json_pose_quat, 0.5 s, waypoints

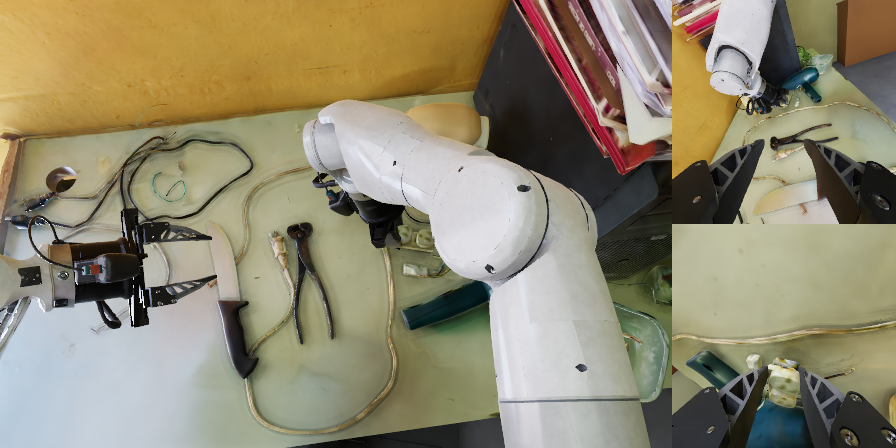R 431 -111 36, -22 -42 -88, 98 -6 -21, 33. L 307 182 201, 35 -80 -49, -92 -20 -33, 50. Camera 112 -20 799, 40 4 -91, 9 -100 0
{"right": {"position": [0.431, -0.111, 0.036], "rotation": [0.078, 0.691, 0.680, -0.233], "gripper": 0.033}, "left": {"position": [0.307, 0.182, 0.201], "rotation": [0.189, 0.617, -0.605, 0.466], "gripper": 0.050}}

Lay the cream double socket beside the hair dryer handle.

{"right": {"position": [0.431, -0.111, 0.019], "rotation": [0.079, 0.690, 0.681, -0.233], "gripper": 0.047}, "left": {"rotation": [0.189, 0.617, -0.604, 0.467]}}
